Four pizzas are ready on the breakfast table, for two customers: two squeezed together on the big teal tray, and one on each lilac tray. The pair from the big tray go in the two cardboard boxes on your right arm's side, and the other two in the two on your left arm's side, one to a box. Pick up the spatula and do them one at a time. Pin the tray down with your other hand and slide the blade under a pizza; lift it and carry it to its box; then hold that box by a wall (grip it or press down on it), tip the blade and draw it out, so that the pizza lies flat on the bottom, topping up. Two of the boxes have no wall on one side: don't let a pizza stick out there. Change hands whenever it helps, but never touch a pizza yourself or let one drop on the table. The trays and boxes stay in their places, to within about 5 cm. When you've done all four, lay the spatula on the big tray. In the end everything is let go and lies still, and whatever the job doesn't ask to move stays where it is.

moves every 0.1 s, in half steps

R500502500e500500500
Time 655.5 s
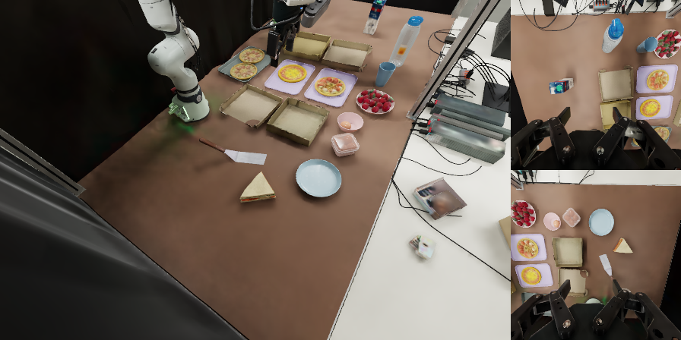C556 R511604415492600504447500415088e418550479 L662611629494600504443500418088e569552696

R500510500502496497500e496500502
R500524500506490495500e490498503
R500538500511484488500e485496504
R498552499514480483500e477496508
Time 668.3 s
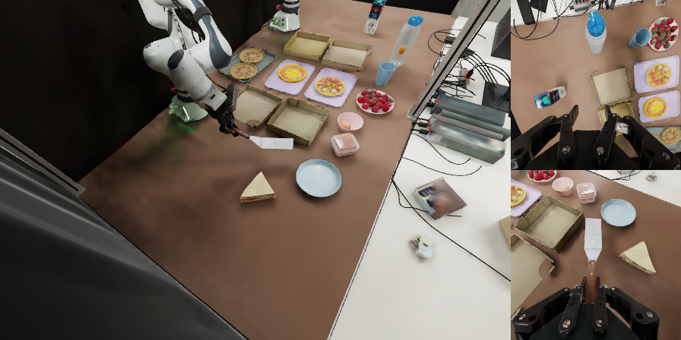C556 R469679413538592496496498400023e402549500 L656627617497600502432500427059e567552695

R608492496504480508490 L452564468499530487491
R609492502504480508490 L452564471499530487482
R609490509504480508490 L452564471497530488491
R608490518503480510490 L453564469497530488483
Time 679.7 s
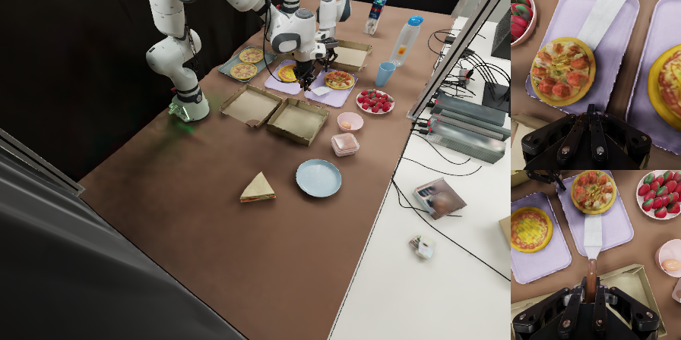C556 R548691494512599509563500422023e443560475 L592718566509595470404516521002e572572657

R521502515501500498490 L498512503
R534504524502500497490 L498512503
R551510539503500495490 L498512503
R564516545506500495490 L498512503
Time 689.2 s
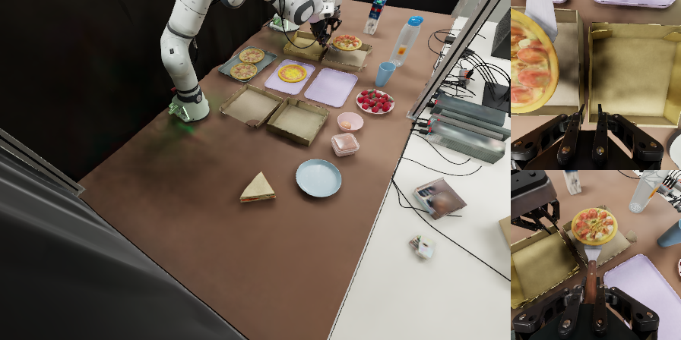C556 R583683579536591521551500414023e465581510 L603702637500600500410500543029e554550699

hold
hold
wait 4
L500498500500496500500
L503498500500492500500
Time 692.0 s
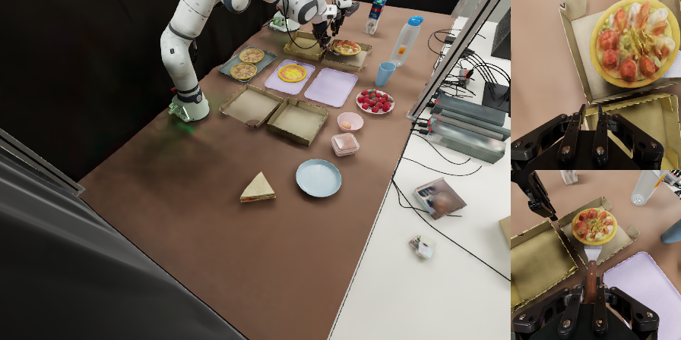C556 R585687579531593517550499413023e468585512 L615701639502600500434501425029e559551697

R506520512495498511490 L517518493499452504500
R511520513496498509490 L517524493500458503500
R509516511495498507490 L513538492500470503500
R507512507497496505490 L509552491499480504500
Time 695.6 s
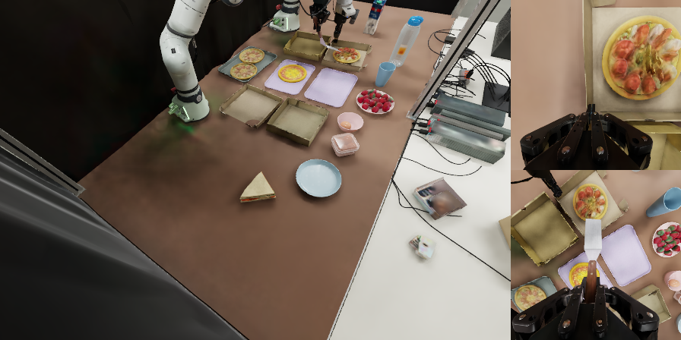C556 R569657568500600494548495412023e464580513 L618713638500600500457500410004e573555691

R459484495508492506490
R459486495507492507490
R461490497507494507490
R464494499507494507490
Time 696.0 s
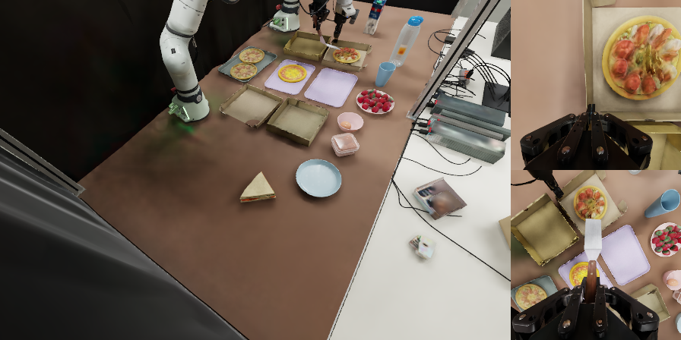C556 R568655567501600495548495413023e462578513 L618713638500600500457500410004e573555691

R466498500506494509490
R466500500506494509490
R466500500506494509490
R466500500506494509490
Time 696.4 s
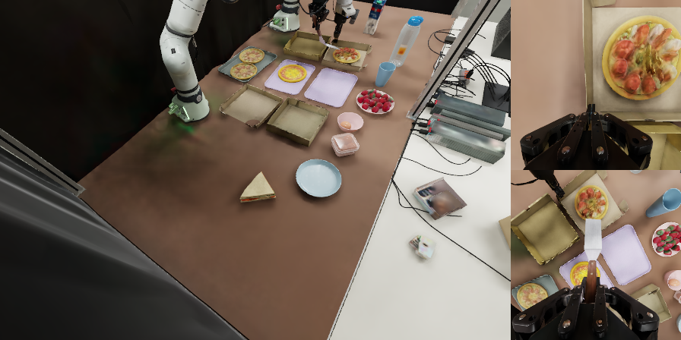C556 R567655568500600496549497413023e462577512 L618713638500600500457500410004e573555691

R471498496504494508490
R479498495502496504490
R486498495
R493500500
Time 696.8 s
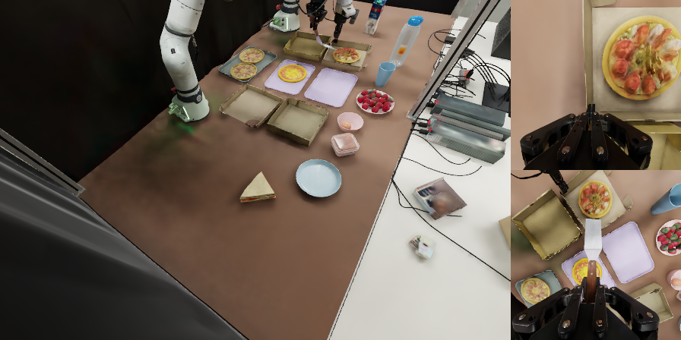C556 R564654567497600497550499414023e460575511 L618713638500600500457500410004e573555691

hold
R504504505
R507504505
R507502505
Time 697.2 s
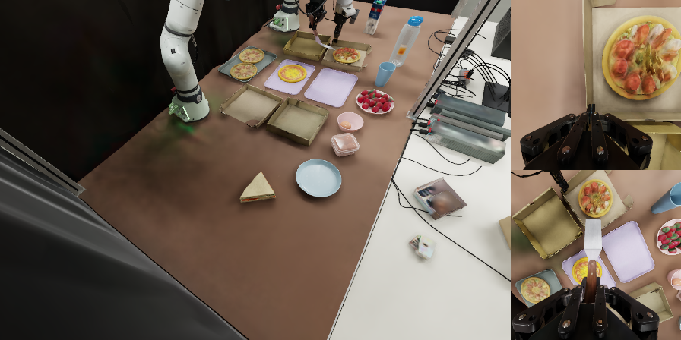C556 R563655567497600497551499414023e460575511 L618713638500600500457500410004e573555691

R505502503
R505502503
R505502503
R503502502
R503502502
R503502502
R501502496500498500490 L499500502500500500514
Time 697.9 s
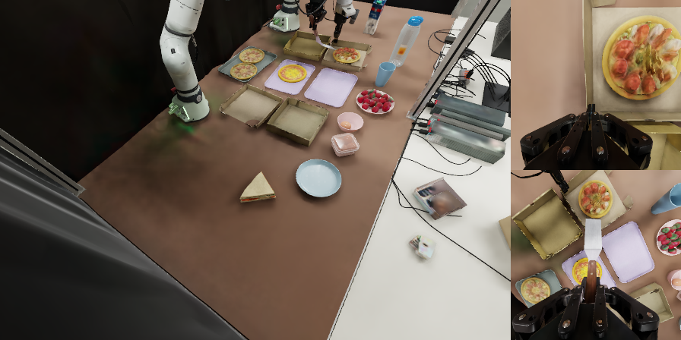C556 R564654567497600497551499414023e460575511 L618713638500600500457500410004e573555691

R497504490500496500490
R486506471501490498490 L499500502500500500515
R476506451501486498490 L501496498
R460506425502480497490 L506484495498500499505
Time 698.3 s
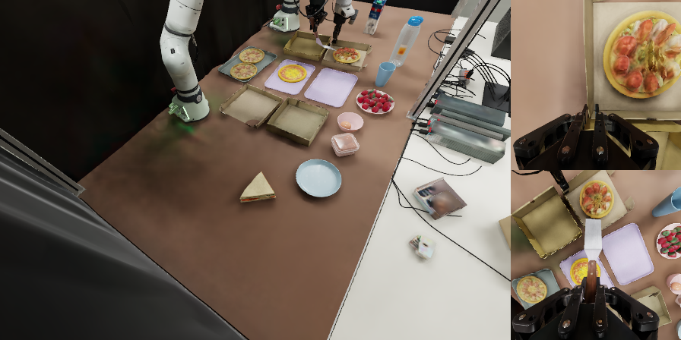C556 R564656565499600498555499416023e459573509 L617713639500600501458501409019e573555691

R445500409502478497490 L507472493498500499505
R433496401502476497490 L506448495
R426496398502476497490 L506422495
R423498401502474497490 L497408490501504498500
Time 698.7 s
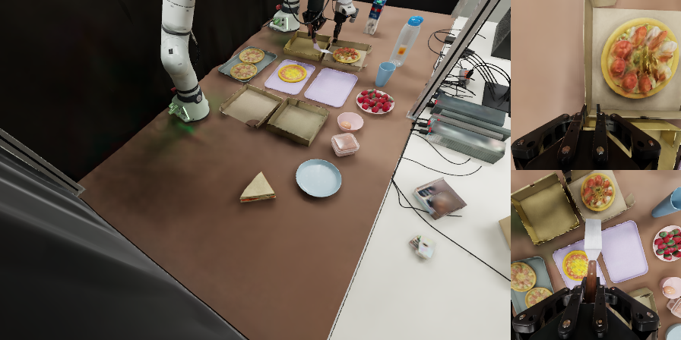C556 R560657551501600499565499424023e451565503 L617710637499600499460499408023e570554692

R424500404503474495490 L488400486501502498500
R425502405505474496490 L468416470500498500500
R428504405505474496490 L450434457500496503500
R431504404503474495490 L436458445499494504494
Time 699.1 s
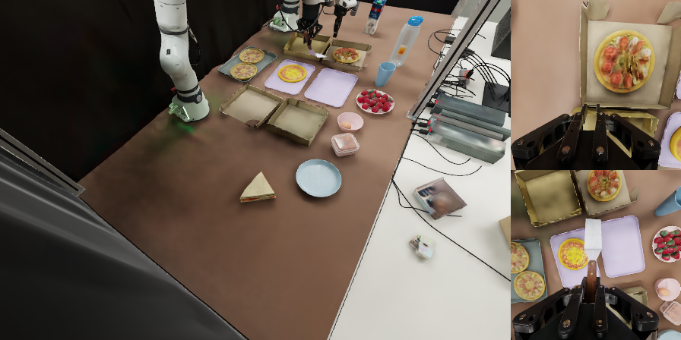C556 R553659538502600502574500433023e442558497 L613700632499600498462498408023e560551696

R432502405503474495490 L428476439499492504494
R433502408503474495490 L427484433499490504492
R435502409503474495490 L428486432498488506500
R437502406503474495490 L429486427498486506500
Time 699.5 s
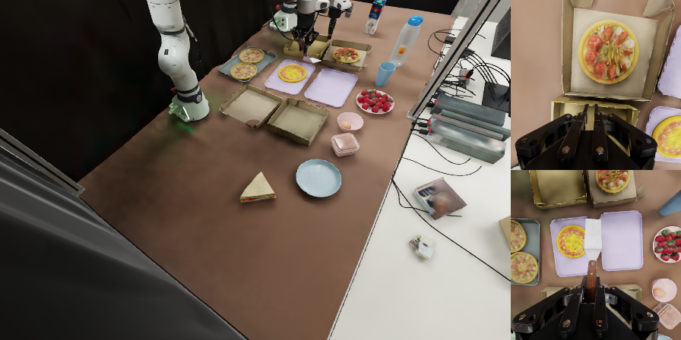C556 R546660524504600505583500444023e433554494 L602699624497600497468496405015e557551695

R440502405505474496490 L431488424498486506500
R440500405505474496490 L431492421497486508495
R442500405505474496490 L430496418497488508495
R443500408503474495490 L430500416496488509494
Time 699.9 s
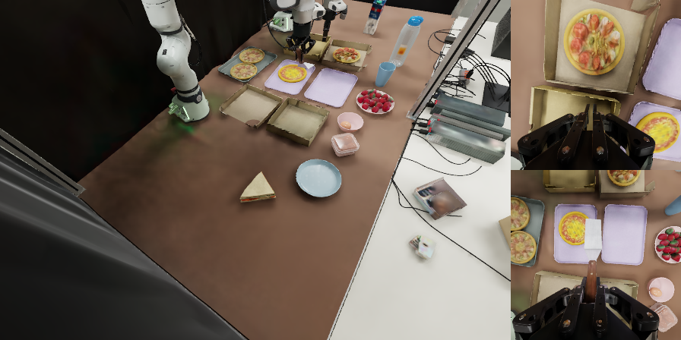C556 R540662510504600508590500456023e427552491 L592698614496600495475494403010e556551693

R445502409505474496490 L431502414496488509500
R445502412505474496490 L429502413494486508500
R445502412505474496490 L429502413494486508500
R448506414505474496490 L428502412494486508500
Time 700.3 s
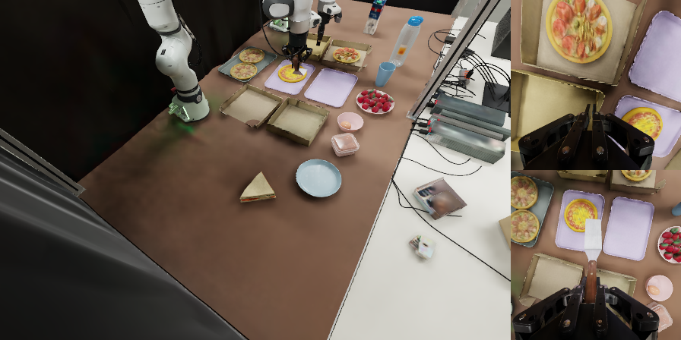C556 R535664496503599511595500469023e422550489 L581698604494599492483491402008e557552689

R450508415505474496490 L427502413495486507500
R453522428505476496490 L427502413494488505495
R459536441505478496490 L428502415494488505495
R466552466504484498490 L430504416495488504495
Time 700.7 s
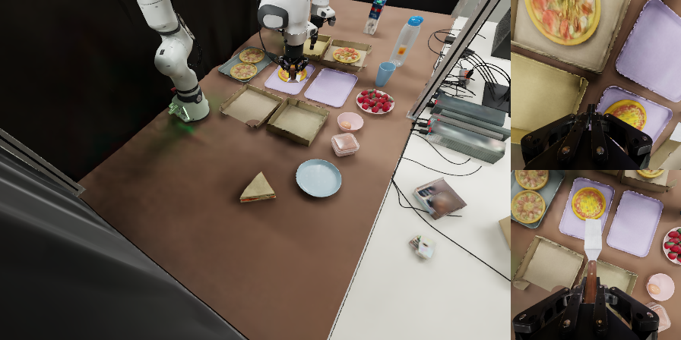C556 R530668484503599514598499481023e420550488 L570698594492599488491488401003e559553685

R473562486504488498490 L432504417495488504500
R483558503503494500490 L429504417495490504500
R491552509 L428504419495490504500
R496534509 L428504419495490504497
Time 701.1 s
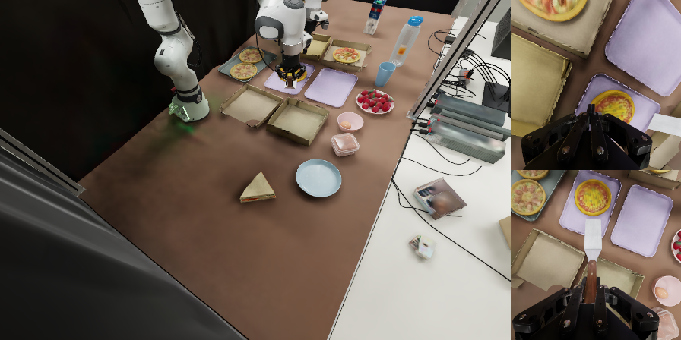C556 R527675483504599514599499484023e422550487 L558698584491598485498485401003e560555680

R497520510 L429504420495488504497
R497508510 L430504423495488504498
R497504510 L430506423495488504500
R497502510 L429506424494488501500
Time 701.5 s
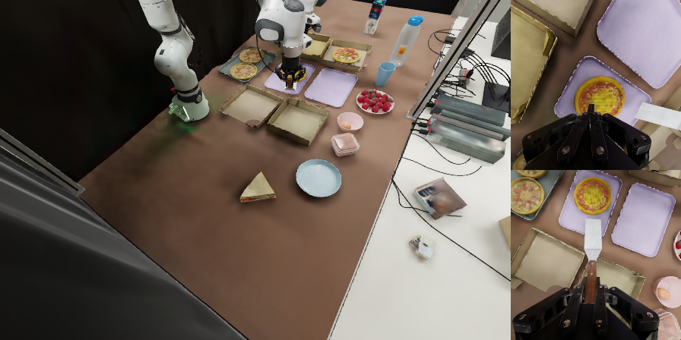C556 R527677483503599515599499484023e423551487 L546698575490598482506482402001e560558674

R497502510 L429506424494488501500
R497502508 L426506425494488501500
R497502505 L426504425494488501500
R498502503 L426504425493488500500
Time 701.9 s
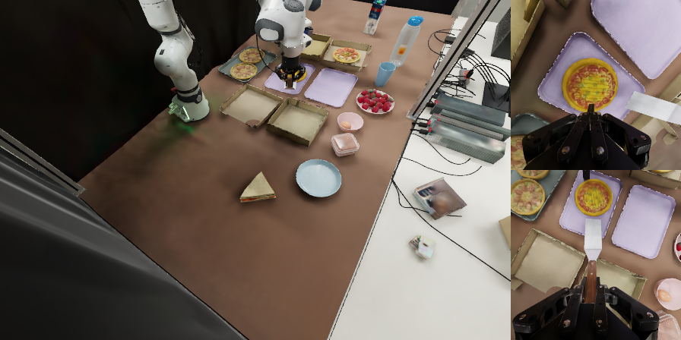C556 R527677484503599515599499484023e423551487 L534698567490597478514480403001e557560668

L427506426493488500500
L426508428493488500500
L428512429493488500500
L451510441496492499500
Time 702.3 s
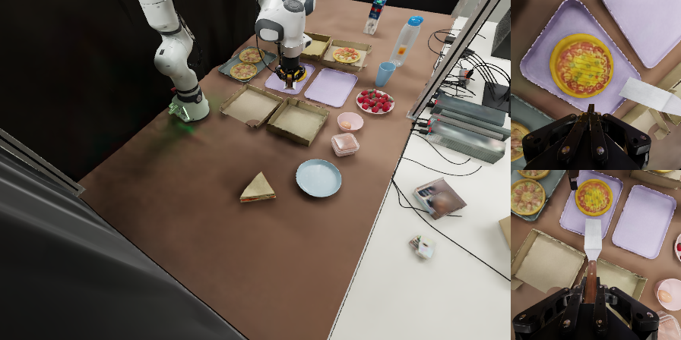C556 R527677484503599515599499484023e423551487 L523698560490596475521478405001e553563663

L459516444497492498500
L468520448495492497500
L472522450495492497500
L477518459495496497500
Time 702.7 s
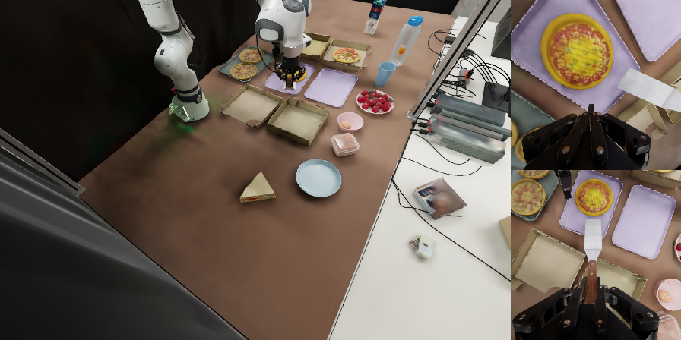C556 R527677484503599515599499484023e423551487 L515701555491596473527476407001e549566658

L482520463
L489520467495498497500
L493520468495498497500
L494520471496498495500
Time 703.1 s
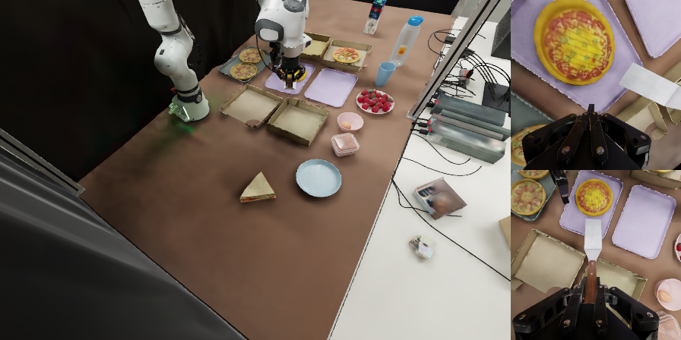C556 R527677484503599515599499484023e423551487 L512703553491596472529476407001e547569656

L495520472
L497520473496500495500
L499520474
L502520477495500497500
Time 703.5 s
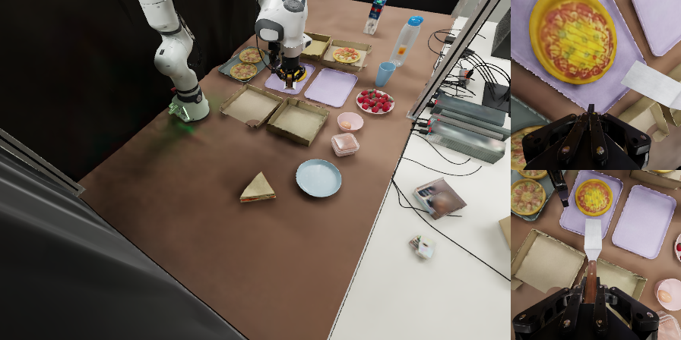C556 R527677484503599515599499484023e423551487 L511706552491595472530475408001e546570654

L503514478
L505508479
L505504479
L504500481
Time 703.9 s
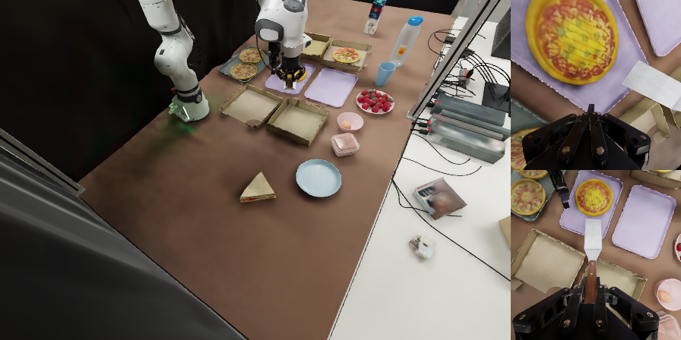C556 R527677484503599515599499484023e423551487 L511707552491595471530475408001e545571653

L504500481
L503502485
L503504490
L501504496
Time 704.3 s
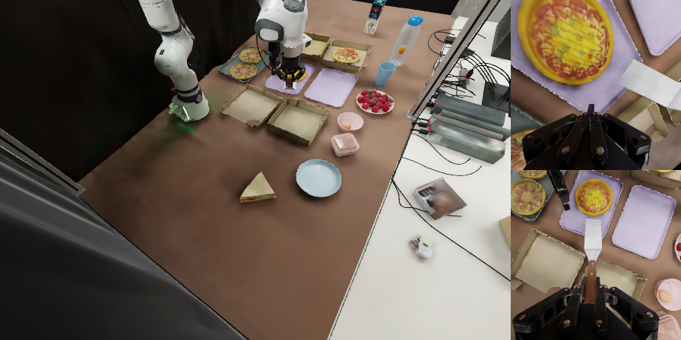C556 R527677484503599515599499484023e423551487 L511707550492595470529473408001e545572652

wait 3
L503498502
L503498502
L503498502
L500498503
L500498503
L500498503
L500498503
R500502500 L500502503
R499504502 L500508503
R498510503 L500520503
